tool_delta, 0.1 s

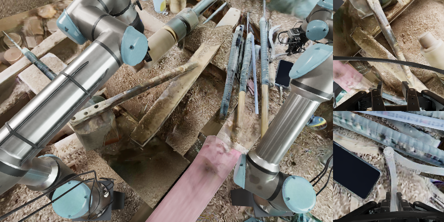R 672 896 767, -1 100 0, -16 0 99, 16. L -81 581 498, 27 96 5, -18 0 98, 44. Camera 968, -2 91 42, 100 2 0

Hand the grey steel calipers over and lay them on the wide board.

R509498468485518499484 L500500500500500500501
